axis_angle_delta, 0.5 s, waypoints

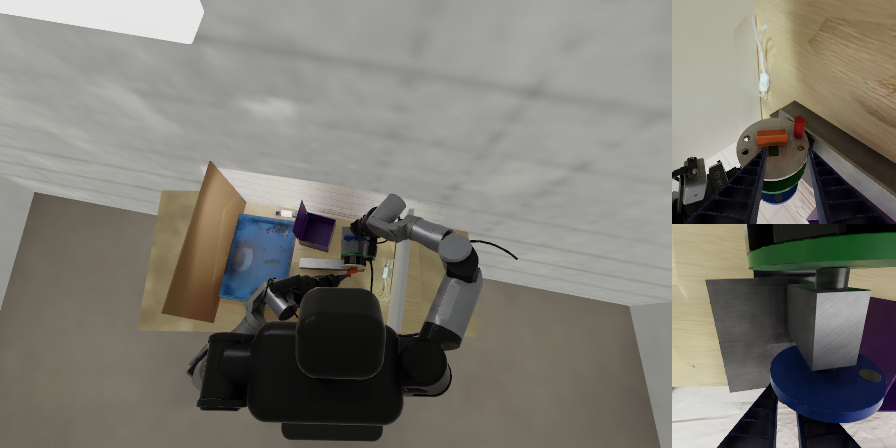R 433 -107 75, 1 17 -98, 1 98 17, 17. L 264 -36 102, 30 -70 -65, 1 68 -73, 41. Camera 66 -12 1362, 30 0 -95, 2 -100 1

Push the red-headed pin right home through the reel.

right gripper: 0.0
left position: 1.0 -1.4 0.7; rotation: -0.51 -0.58 0.63 7.0; gripper: 4.3
